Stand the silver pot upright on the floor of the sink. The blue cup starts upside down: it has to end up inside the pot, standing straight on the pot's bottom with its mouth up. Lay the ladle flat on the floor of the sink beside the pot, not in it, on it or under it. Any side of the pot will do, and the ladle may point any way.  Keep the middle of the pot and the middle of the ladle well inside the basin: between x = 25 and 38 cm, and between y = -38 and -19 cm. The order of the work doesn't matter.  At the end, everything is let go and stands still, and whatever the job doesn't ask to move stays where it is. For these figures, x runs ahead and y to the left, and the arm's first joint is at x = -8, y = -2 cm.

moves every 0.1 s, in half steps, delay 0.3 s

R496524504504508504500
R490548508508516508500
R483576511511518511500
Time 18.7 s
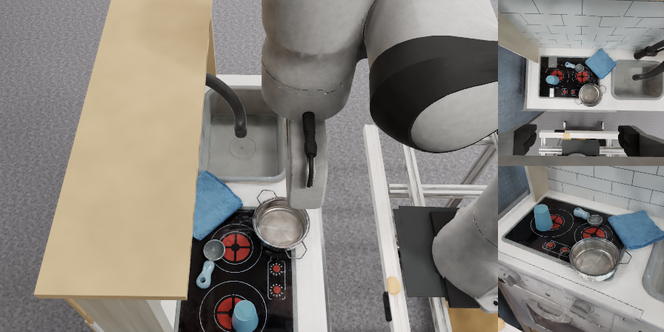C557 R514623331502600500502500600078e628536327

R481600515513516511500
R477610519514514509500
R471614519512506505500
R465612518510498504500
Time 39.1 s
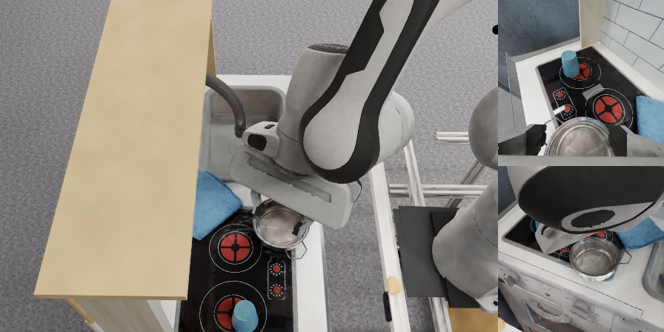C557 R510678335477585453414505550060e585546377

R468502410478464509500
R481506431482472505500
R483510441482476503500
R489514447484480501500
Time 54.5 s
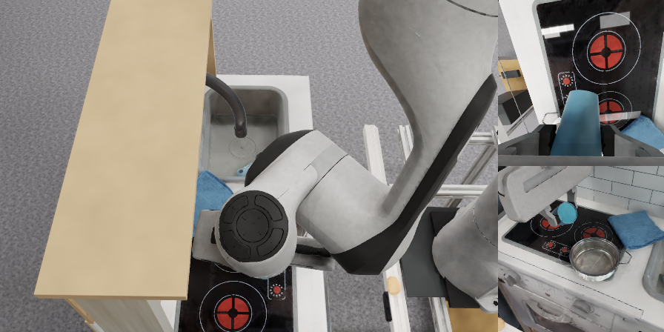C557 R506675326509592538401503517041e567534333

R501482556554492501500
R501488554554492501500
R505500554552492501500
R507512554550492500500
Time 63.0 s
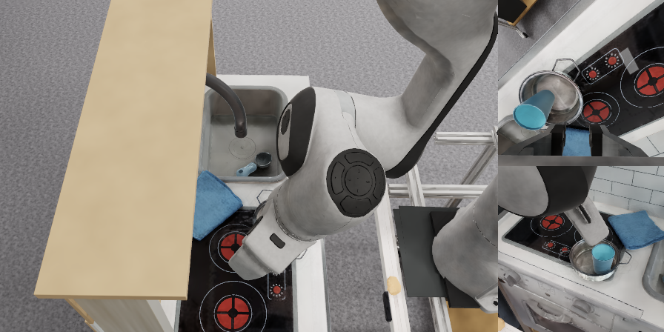C557 R507677334472592527438504422022e570534336

R494516496490502494500
R492514498490504496500
R492512500490504496500
R494512500490504496500
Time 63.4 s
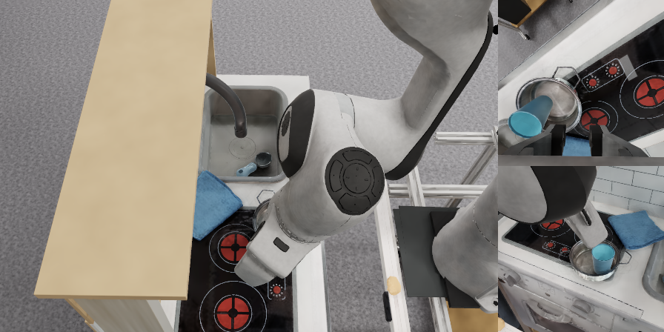C557 R508678333474594524441504419022e568534338

R494512500492502496500
R496510500494502498500
R498506498
hold
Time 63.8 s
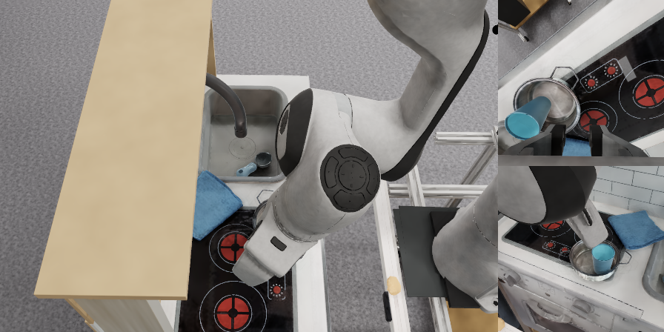C557 R507679333475595521441503420022e567535339

hold
R500496500
R500496500
R500496500
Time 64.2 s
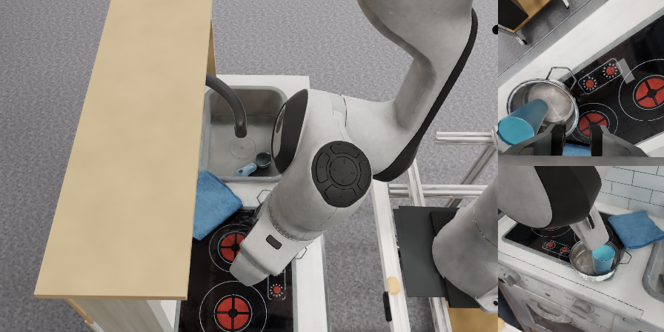C557 R507680332477595519440502420022e566536342

R500496500
R500496500
R500496500
R500496500
R500496500
R500496500
R500496500
R500496500
R500496500
R500496502
R502496502
R502498502
hold
R504500500
R504500500
R504500500
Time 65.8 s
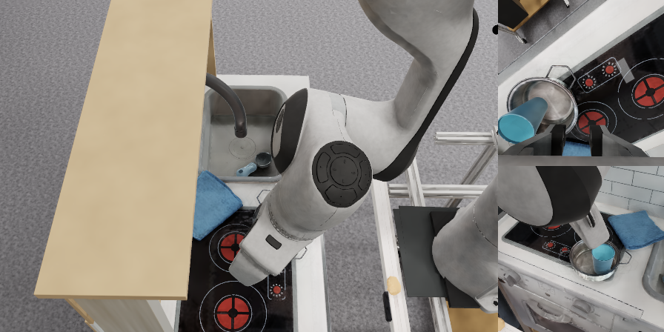C557 R506680332476595520441502420022e566536341

R506514500500494498500
R508528500500488496500
R506540502498486496500
R504550500496488494500
R500548500494492494500
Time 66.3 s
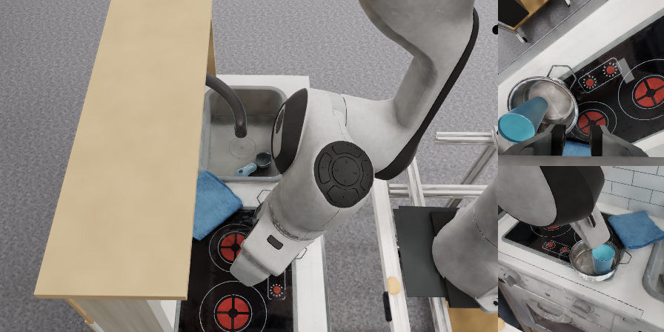C557 R507680333475595520442502418022e566536341

R494548500494496494500
R488548501494496494500
R488544501494498494500
R488544501492498496500
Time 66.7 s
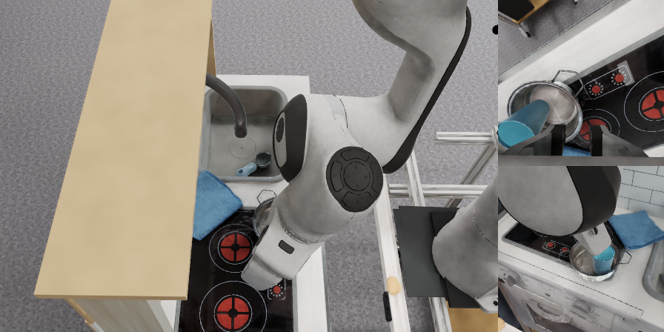C557 R509683333474594520448504415022e564537343

R488544501492500496500
R488540501492500496500
R488538501494502496500
R490538502494502496500
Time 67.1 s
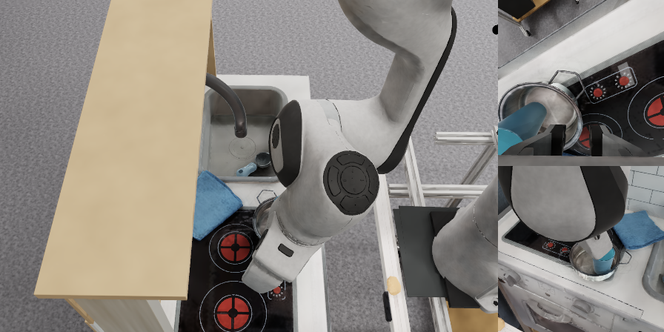C557 R508685333474595519450504413022e561539346

R490536502494502496500
R492532502494502496500
R492528502494502496500
R492526502494502496500
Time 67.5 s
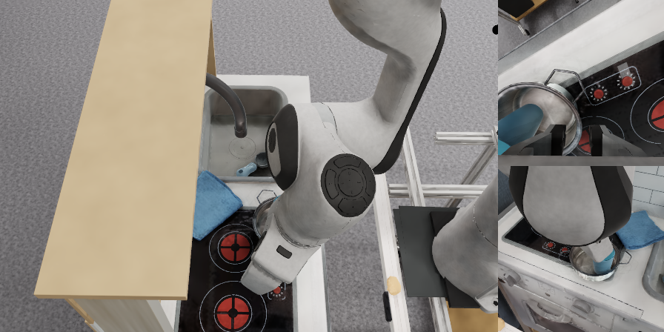C557 R508688333474595519450504413022e559540348

R492526502494502496500
R492524502494502496500
R494524500494500496500
R498522498494500496500
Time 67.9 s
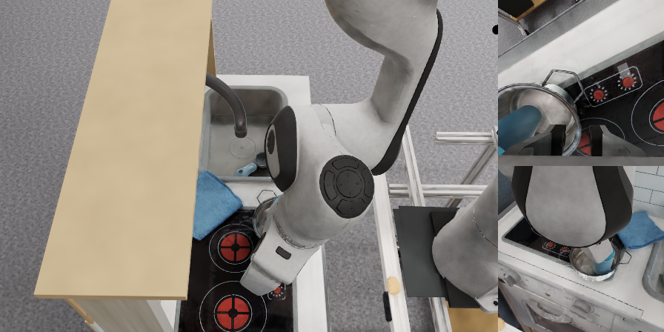C557 R508688333474595519450504413022e558541349

R502516498
R504510498
hold
R502496500
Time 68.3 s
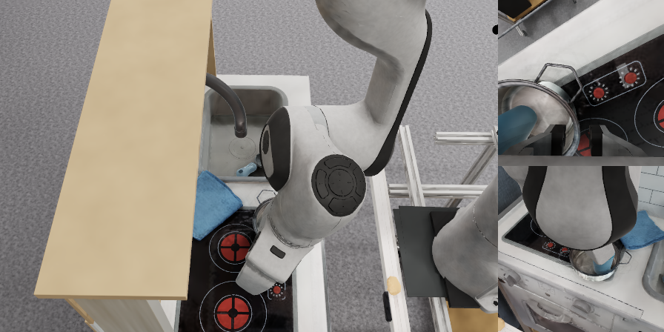C557 R507691333475595517449502414022e556543352

R500492502
R500492502
R500492502
R500492502
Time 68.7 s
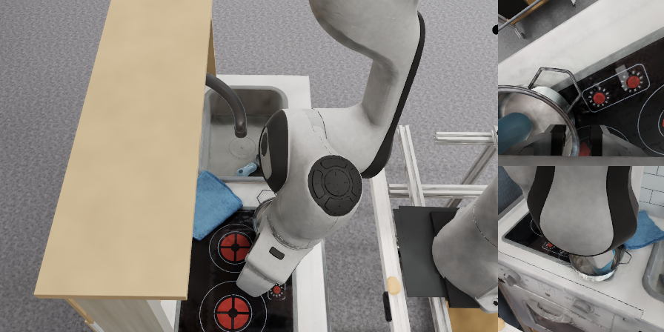C557 R507692333476596516449502414022e555545354

R500492500
R500492500
R500492500
R500492500
R502492500
R502494498
R504496496
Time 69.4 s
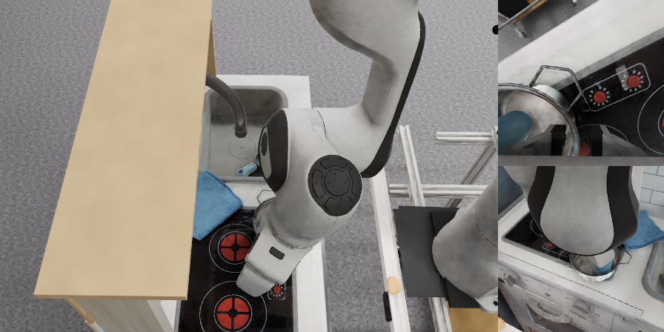C557 R507692333476596516450502414022e555544353

R506498496
R506500496
R506500496500500498491
R504500498500500498491
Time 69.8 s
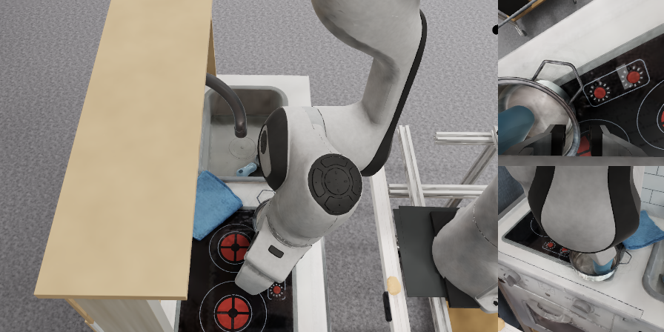C557 R506691334475595517450502414022e555544353

R502500498500500500489
R500500498500502500492
R498500498500502500494
R498500498500502500495
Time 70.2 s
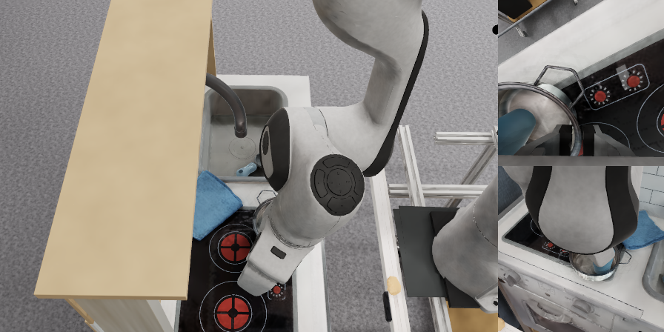C557 R507691333476596517450502413008e556544353

R498500498500502500495
hold
hold
hold
hold
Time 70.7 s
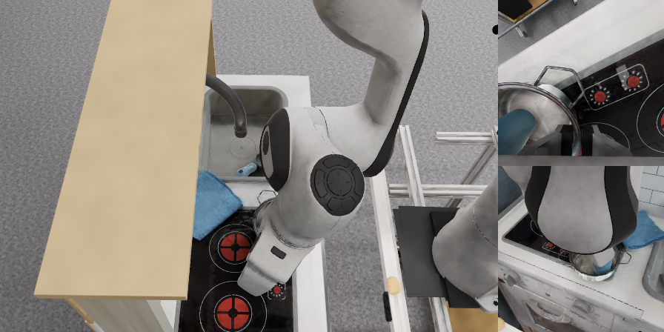C557 R507691333476596517450502414007e556544352

hold
R500482502
R500464504
R507444530500490500494
R515430559502482500494
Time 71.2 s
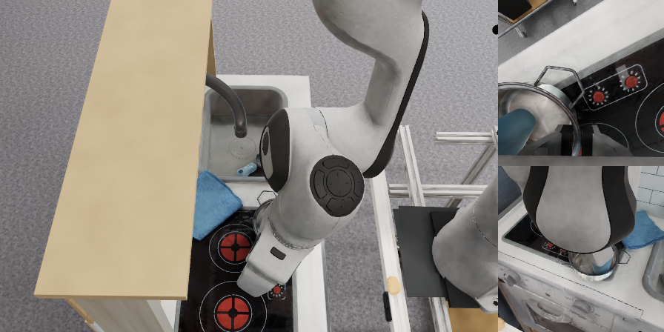C557 R507691333476596517449502414007e556543352

R528436587504480500494
R537448604504480500494
R541464598502480500494
R541478596500476498494
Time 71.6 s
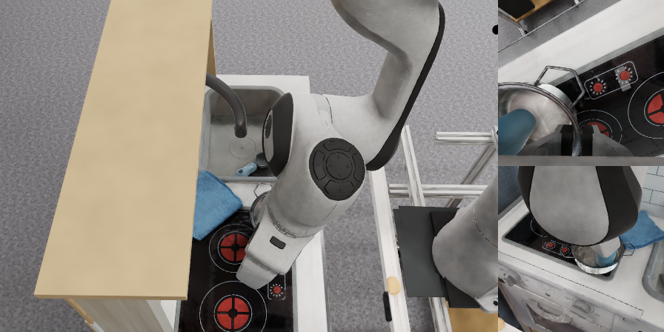C557 R507683337475596515455502411007e562539348

R539488596500474498494
R536494592498474498494
R525500597498472500494
R515502603498470500494
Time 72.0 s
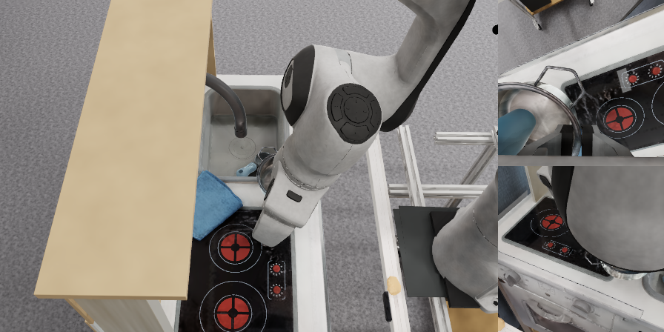C557 R512678351474595514463503407007e570536348

R507508598498470500494
R497520600496466498494
R489532600494464496494
R485540595492464496493
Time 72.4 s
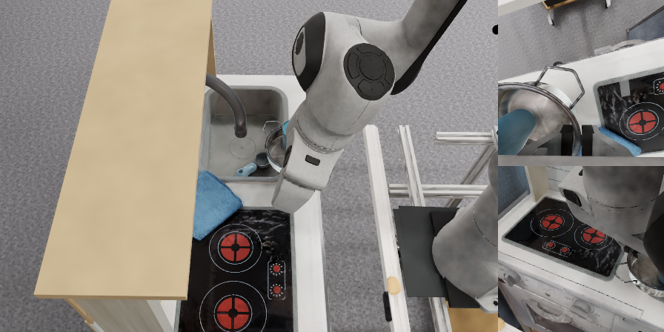C557 R515675363472595513472505404007e572536351

R477550595492462496493
R469558593492460496493
R466560586492460496493
R458566584494460496493
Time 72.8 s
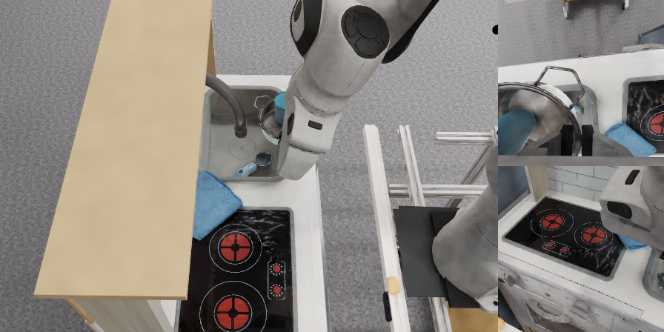C557 R514674376470595510487506401007e572539358

R452570582494460496493
R454570574494462494493
R459588558494470494493
R464606544496476494493
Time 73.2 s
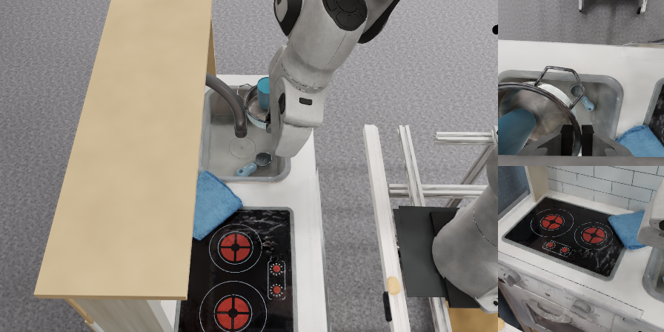C557 R508678388468595504503505400007e567545368

R477616529496484494493
R487616519496488494493
R499592518498490494493
R501582518500492496493
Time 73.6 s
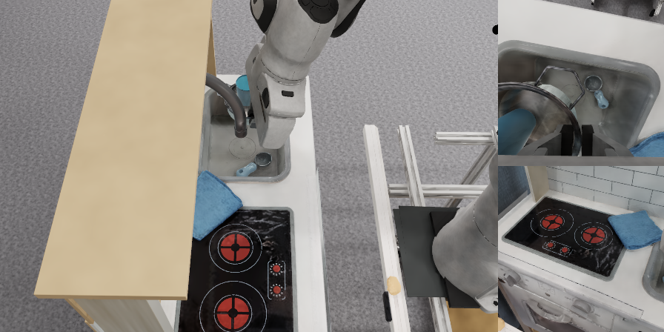C557 R500685394468595500514504401007e560555375

R501570518500492496493
R501558518502492498493
R503556516502492498493
R503556514502492498493
